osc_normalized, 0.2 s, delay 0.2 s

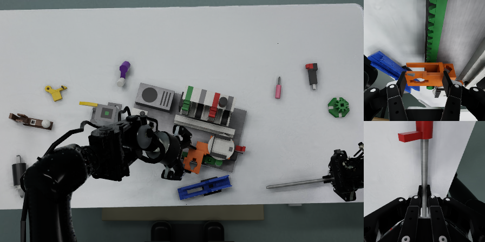R 273 -369 43, -4 25 -97, -99 -12 1, 10. L 329 4 57, -12 -48 -87, 97 -25 1, 62. Camera 186 27 1243, 21 0 -98, -1 -100 0

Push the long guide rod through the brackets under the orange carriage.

[-0.003, 0.004, -0.010, 0.000, 0.000, 0.000, 1.00, 0.000, 0.000, 0.000, 0.000, 0.000, 0.000, 0.51]
